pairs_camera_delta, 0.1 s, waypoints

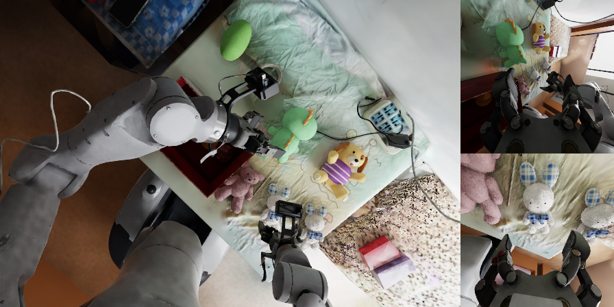R 144 224 774, -2 -24 97, 98 21 7, 106. L 84 -30 552, 74 15 65, 45 61 -65, 88. Camera 810, 1 18 -98

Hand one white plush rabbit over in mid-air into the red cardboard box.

R: position x=+1 y=+0 z=+0 rotation rx=+0.3 ry=+0.1 rz=+0.2 grip=-1 | L: position x=-2 y=+1 z=+1 rotation rx=+0.1 ry=-0.3 rz=-0.1 grip=+1
